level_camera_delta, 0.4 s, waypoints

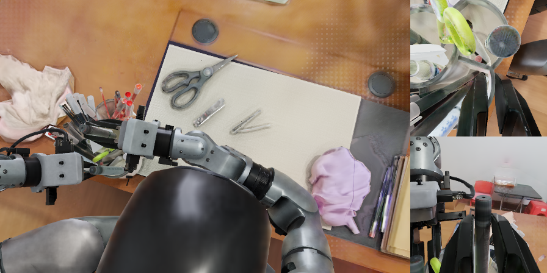R -185 524 97, -99 -6 16, 16 -8 98, 14. L -216 623 38, 61 79 7, 6 4 -100, 7. Camera 705, 0 99 16, 100 0 0

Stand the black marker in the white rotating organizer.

R498520501502500493486 L500500500500500500498
